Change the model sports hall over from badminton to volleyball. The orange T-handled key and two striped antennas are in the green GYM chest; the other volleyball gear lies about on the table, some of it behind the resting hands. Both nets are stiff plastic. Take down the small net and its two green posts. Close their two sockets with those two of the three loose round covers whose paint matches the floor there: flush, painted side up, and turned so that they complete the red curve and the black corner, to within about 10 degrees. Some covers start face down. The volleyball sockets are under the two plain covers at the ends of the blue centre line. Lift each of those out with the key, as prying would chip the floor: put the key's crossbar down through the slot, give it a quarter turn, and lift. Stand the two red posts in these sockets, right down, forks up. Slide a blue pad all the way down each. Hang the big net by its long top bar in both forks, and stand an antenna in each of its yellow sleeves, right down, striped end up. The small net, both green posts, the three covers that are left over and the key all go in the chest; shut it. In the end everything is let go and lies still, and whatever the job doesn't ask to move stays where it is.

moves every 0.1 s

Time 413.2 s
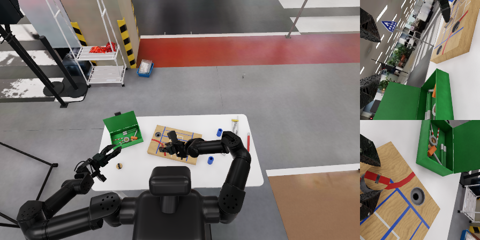C557 R462814398444570543575523562043e567720347 L396776384554525580419541542057e353709263

R500504504502496491490
R503507503502496488490
R500504504502496489490
R501504504502495489490
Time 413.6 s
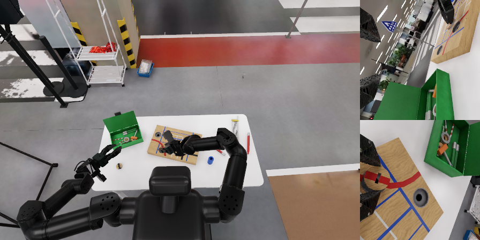C557 R462816398452578541574510567043e561716350 L396776385555525580419541542057e353709264

R502506504503494487490
R501504504503496489490e483497504
R500501504501498495490e493501501
R499499503
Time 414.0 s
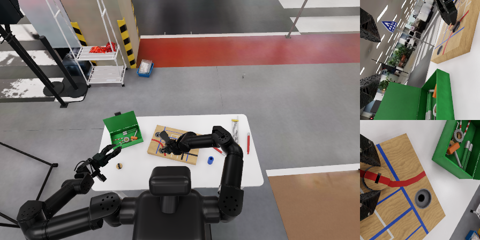C557 R463818399459582540571501570043e556715351 L396776385555525580419541542057e353709264

R500499502
R500499502
R500499502
R500499502
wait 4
R500504499
R501509498501501499490
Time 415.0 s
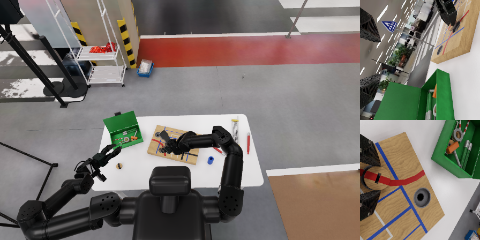C557 R463819399460582541571500570043e555715351 L396776385555525580419541542057e353709264

R501511498
R501510498
R501506500500500500514
R501503499500500500513
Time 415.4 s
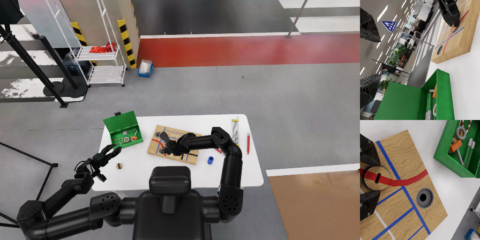C557 R463821399460582541572499570047e555717351 L396776385554525580419541542057e353709264

R501502498499500500512
R501502499499500500506
R501502499
hold
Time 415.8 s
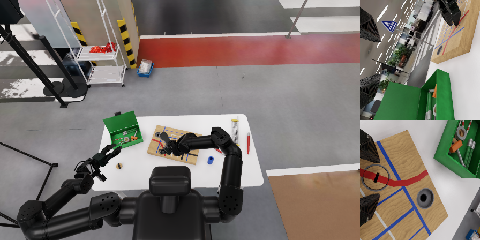C557 R463821399460582541571500570055e555716351 L396776385554525580419541542057e353709264

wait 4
R503483497
R506465494
R502470499e514489499
R498487501e506499499
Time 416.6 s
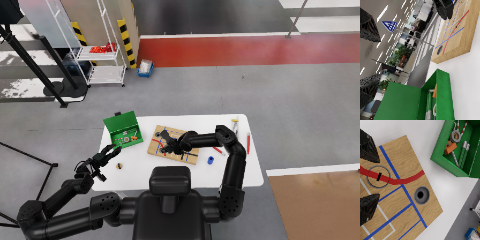C557 R465813397460582541572500570056e559712351 L396776385554525580419541542057e353709264

R498499499
hold
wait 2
R514500501499499498500
R530501502497499496500
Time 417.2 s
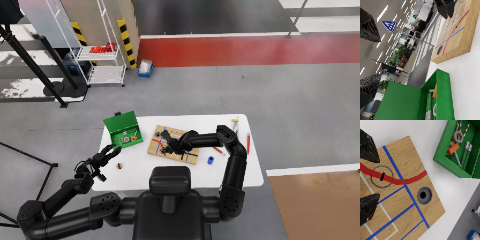C557 R468814397461584539571500571056e561712350 L396776385554525580419541542057e353709264

R539500505497500495500
R523499503498500497500
R523500502498500497500
R531501501496500496500
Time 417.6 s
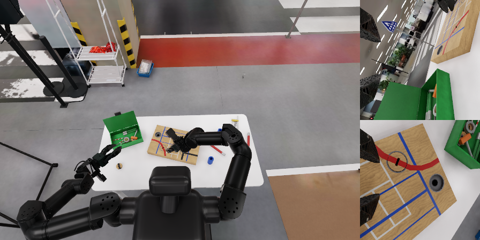C557 R480814397466587535571500571056e566708349 L396776385554525580419541542057e353709264

R539500504496500495500
R523499504498500497500
R524499505498500496500
R532500503496500495500
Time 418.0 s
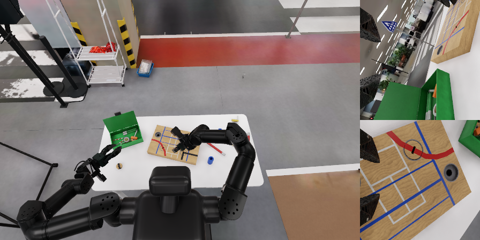C557 R491814397470591530570499572056e570705347 L396776385554525580419541542057e353709264

R540499507497501495500
R525499505498500497500
R524500504498500496500
R532500504496500495500
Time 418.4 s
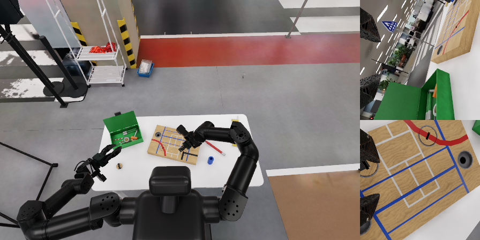C557 R503814398475594525569499572056e573702346 L396776385554525580419541542057e353709264

R539499506496500494500
R525499506498501496500
R524499504498500496500
R532500502496500495500
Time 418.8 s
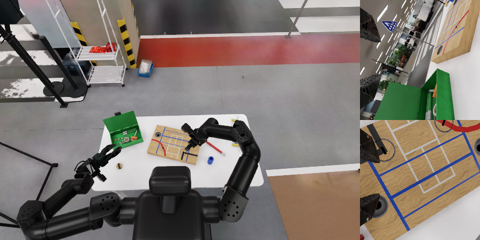C557 R514815398481596520569498573056e574699345 L396776385554525580419541542057e353709264

R539500506495500494500e504497498
R525500505497500496500
R523499505497501496500
R531501502495500495500
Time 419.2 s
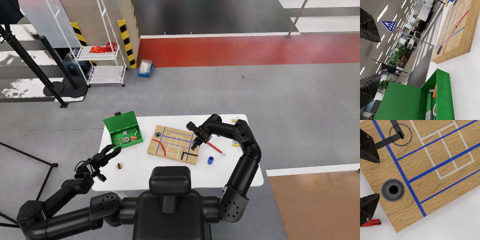C557 R526815399488598513568499573056e574698345 L396776385554525580419541542057e353709264

R539500505495500493500
R524500504497500495500
R523500504497500495500
R532502502495500494500
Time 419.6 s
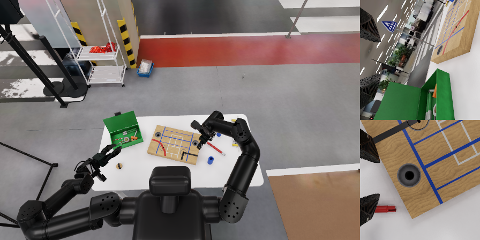C557 R538816399495600506568499574056e572697346 L396776385554525580419541542057e353709264

R540502504494500492500
R525501503496500495500
R523502504496500494500
R529504502494499493500
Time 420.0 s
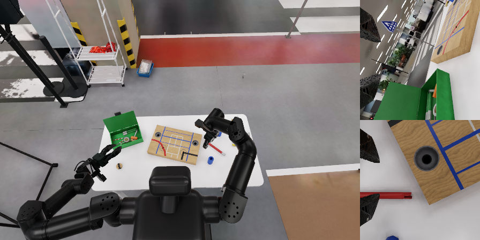C557 R549816400504600498567499575056e568698348 L396776385554525580419541542057e353709264

R529505502494500493500
R525504501495501494500
R514502501498500496500
R512504500497500496500
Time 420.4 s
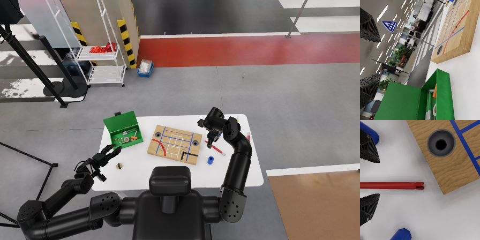C557 R557818400511599492566499575056e563700350 L396776385554525580419541542057e353709264

R512505499496500495500
R512506500497500495500
R510505500497500497500
R509504500497500497500
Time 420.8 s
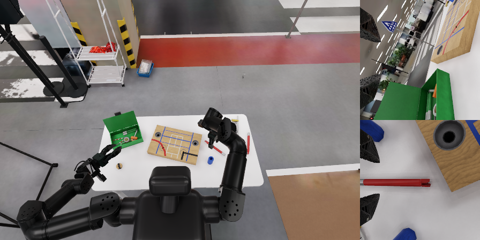C557 R560820399516598486566500575056e558703351 L396776385554525580419541542057e353709264

R509504500497500497500
R509504500497500497500
R509504500498500496500e496512500
R506502500e500509500
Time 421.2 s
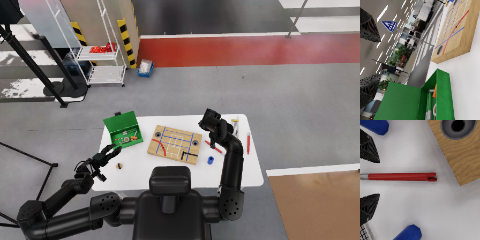C557 R564821399521596483565499576056e555707352 L396776385554525580419541542057e353709264

R498502499
hold
hold
hold
hold
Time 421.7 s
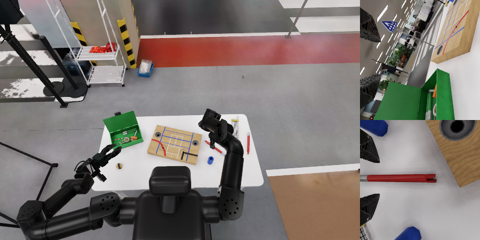C557 R564821399520596483566499575056e555708352 L396776385554525580419541542057e353709264

R501512499500500501478
R503525497500500501478
R504524494499500500483
R503517496500500499493
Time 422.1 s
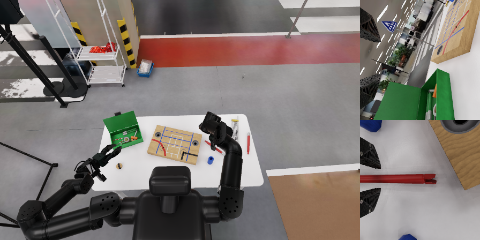C557 R564829398520596483566500575035e555713351 L396776385554525580419541542057e353709264

R503510499
R501507498
R500503500500500500466
R499501500500500501466
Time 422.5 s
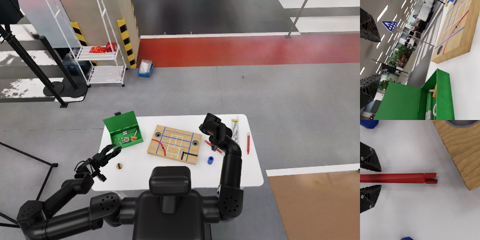C557 R565831398520596483566500575020e555715351 L396776385554525580419541542057e353709264

R500500501500500500475
R500499500500500500485e503503499
R500499500500500500485
R497500498500500501485
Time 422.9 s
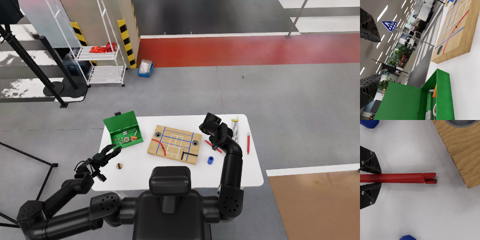C557 R565831398520596483566499575016e556715351 L396776385554525580419541542057e353709264

hold
hold
R496483502501501501490
R493466502
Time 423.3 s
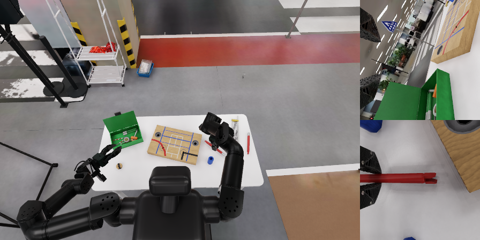C557 R564827397520597483566500575016e558712351 L396776385554525580419541542057e353709264

R477460510507501504490
R461464512511501506490
R458472510510501507490
R462479509509500506490
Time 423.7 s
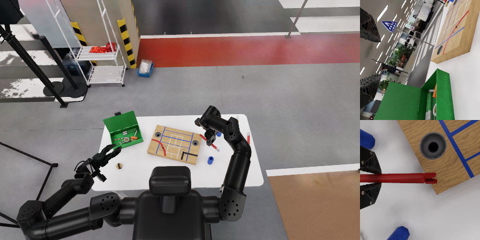C557 R551814402513599496568494573016e564702350 L396776385554525580419541542057e353709264

R467483508508501505490
R476488505505500504490
R476490506505500504490
R471489507507502505490
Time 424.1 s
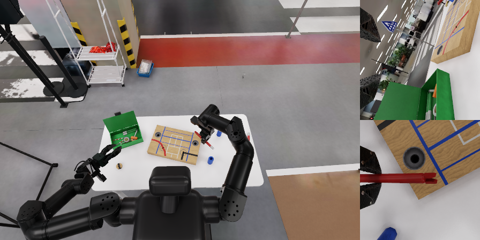C557 R540809404507600505570491571016e566700349 L396776385554525580419541542057e353709264

R464487508508501506490
R477492505506500504490
R476494505506501504490
R470493506507502505490
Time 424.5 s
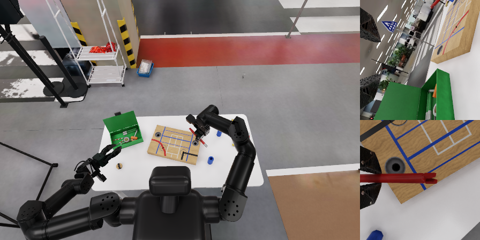C557 R529806408501599516572488568016e568700348 L396776385554525580419541542057e353709264

R463491507508501507490
R476494504505500505490
R476496503505500504490
R469495507508501505490
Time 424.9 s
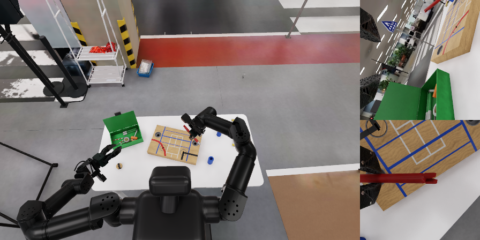C557 R518803411495596526574487566016e569700348 L396776385554525580419541542057e353709264

R463494506509501507490
R476496503505501505490
R476497502505501505490
R469495507509502507490
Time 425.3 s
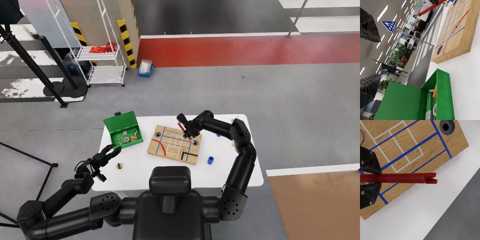C557 R506801415488592537577485562016e569703348 L396776385554525580419541542057e353709264

R463496505509501508490
R476499502505500505490
R475498502506500505490
R469496507509501507490
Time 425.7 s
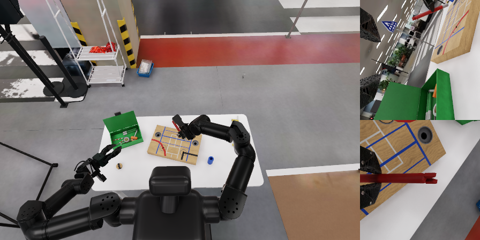C557 R494799418481586547579485559016e569707348 L396776385554525580419541542057e353709264

R464498504509501508490
R464499504509501509490e497523499
R463500504510501510490e496525499
R468501503508501509490
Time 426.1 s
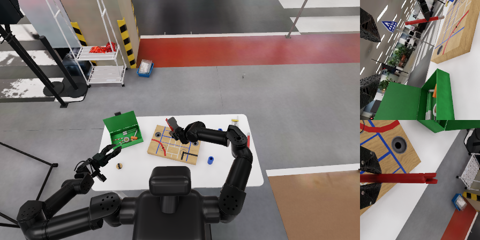C557 R480798421471575560582487555016e568715347 L396776385554525580419541542057e353709264

R468502502508501509490
R466500505511501510490
R473503500508500508490
R474506500508501509490
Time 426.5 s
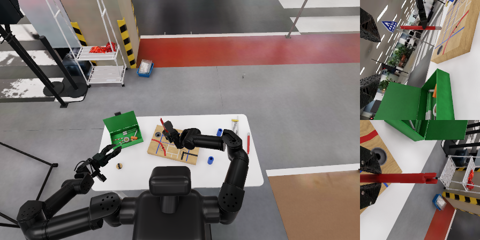C557 R468797425463560571584490553016e564723347 L396776385554525580419541542057e353709264

R473504505510501510490
R480509500506500507490
R485508501506501507490
R485505503507501508490
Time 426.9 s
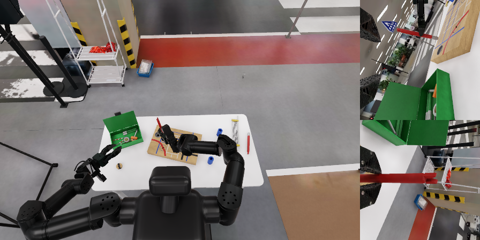C557 R459797427457546578586494551016e560732345 L396776385554525580419541542057e353709264

R486510499505500506490
R490508501505500505490
R492506501505500505490
R494508500504501504490
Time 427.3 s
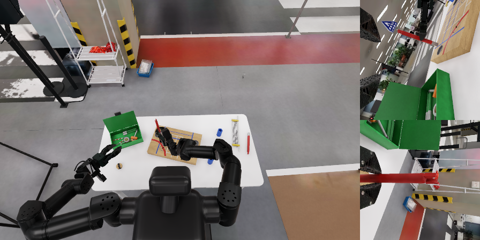C557 R455799428454536581586497550016e556739343 L396776385554525580419541542057e353709264

R495508499504500504490
R494507499504500505490
R496508500504501505490
R495507499503500504490
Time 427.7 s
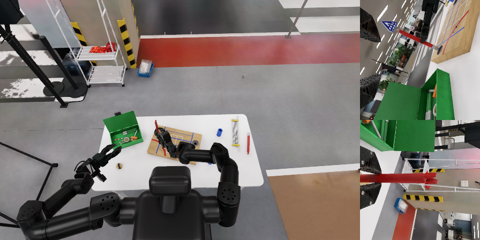C557 R452801428452527584587500550016e553744340 L396776385554525580419541542057e353709264

R499506499
R500503500e500506496
Re501504497
hold
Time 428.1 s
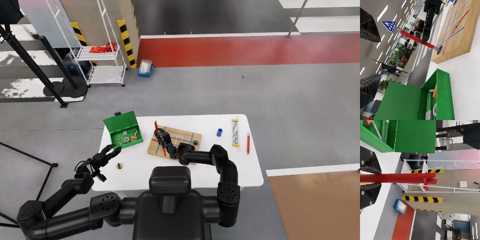C557 R452802427452526583586500550016e552747339 L396776385554525580419541542057e353709264

hold
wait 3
R501502499
R500505498
R500507498
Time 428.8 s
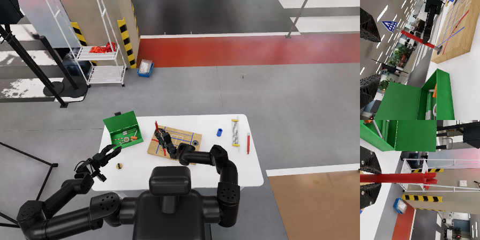C557 R453803428452526584587500550016e552747339 L396776385554525580419541542057e353709264

R499508498
R499509498
R498509498
R498506498
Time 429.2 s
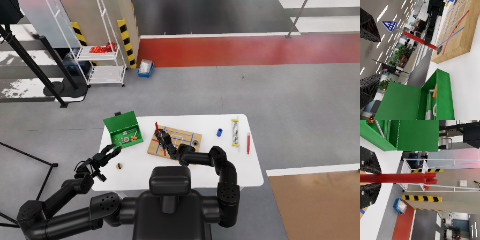C557 R452805428452525584587500550016e551749338 L396776385554525580419541542057e353709264

R499507498
R500510497
R500510497
R500510496
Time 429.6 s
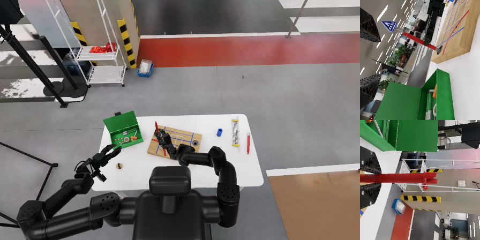C557 R452805428452524584587500550016e550749338 L396776385554525580419541542057e353709264

R501510496e501506495
R501510496
R501510496
R501510495
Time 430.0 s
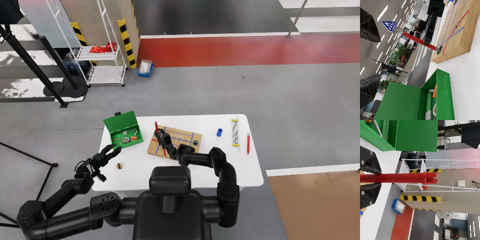C557 R452805428452524584587500550016e550750337 L396776385554525580419541542057e353709264

R501510495
R501510495
R501509496
R501509496
R501509496
R501509495
R501509495
R501509496
R501505496
R501501496
R502498496
R502496496
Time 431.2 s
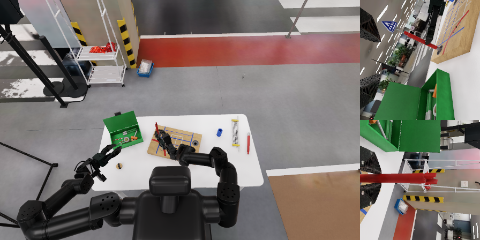C557 R453805427452527584587500550016e552750337 L396776385554525580419541542057e353709264

R501494499
R500496500
R499497501
R499497501
R499497501
R499497501
R499497500
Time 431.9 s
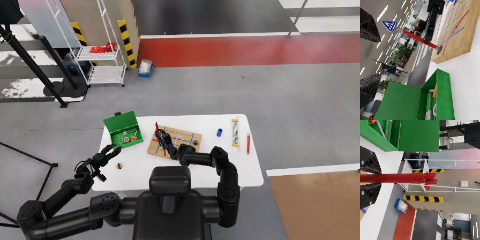C557 R453804427452526584587500550016e553749337 L396776385554525580419541542057e353709264

R499498500
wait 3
R499500500
R498500500
R499503501
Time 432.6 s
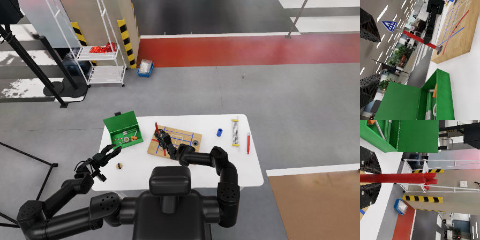C557 R452804427452526584587500550016e552749337 L396776385554525580419541542057e353709264

R500507501
R501507500
R500507499
R500507499
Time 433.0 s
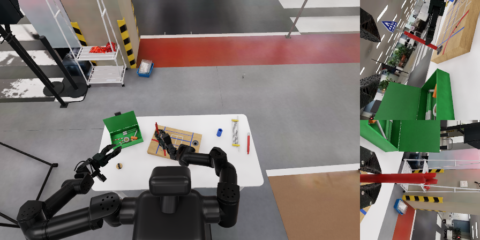C557 R452806427452526584587500550016e551750337 L396776385554525580419541542057e353709264

R501507499
R501506499
R501503500
R501502499
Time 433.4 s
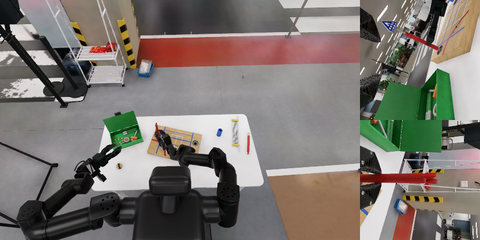C557 R452807427452526584587500550016e550751336 L396776385554525580419541542057e353709264

R501502499
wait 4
R500509500
R500517500
R500513500500500500524
R500504500500500500524
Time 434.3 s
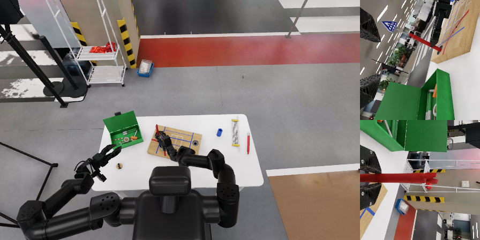C557 R453812427452526584587500550024e548753335 L396776385554525580419541542057e353709264

R499500500500500500521
R499499500500500500509
hold
R498499500
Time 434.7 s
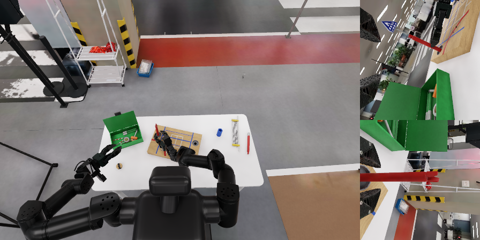C557 R453812427452526584587500550038e548753335 L396776385554525580419541542057e353709264

hold
hold
hold
hold
R508495489
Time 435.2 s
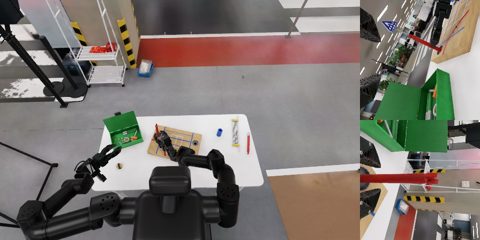C557 R453811426452526584587500550038e549753335 L396776385554525580419541542057e353709264

R516492476
R512495479
R516498485501498496500
R527497489502498493500
